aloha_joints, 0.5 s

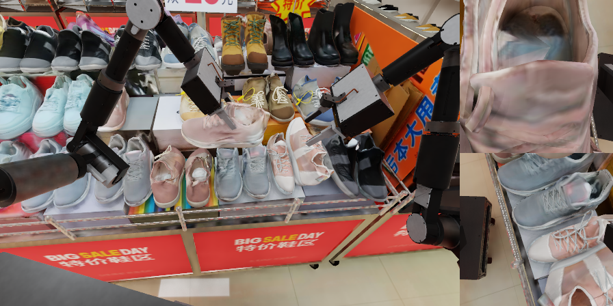R joints 162 -92 -96 -71 52 127 -49, 592 -95 288, -2 56 -83, 100 3 0, 82. L joints -144 -89 123 -103 -58 109 12, 603 107 282, 11 -55 -83, -98 -20 1, 74. Torso joints 530. Base. Head 13 47. Camera 139 16 638, 67 13 -73, 23 -97 3
[-2.510, -1.550, 2.148, -1.792, -1.007, 1.899, 0.206, 0.90, 2.827, -1.613, -1.674, -1.237, 0.913, 2.218, -0.858, 1.00, 0.530, 0.000, 0.000, 0.000, 0.221, 0.813]

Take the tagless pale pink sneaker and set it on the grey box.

[-2.521, -1.405, 2.065, -1.978, -0.840, 2.020, -0.194, 0.40, 2.749, -1.452, -1.568, -1.372, 1.006, 2.360, -0.908, 1.00, 0.530, 0.000, 0.000, 0.000, 0.219, 0.814]
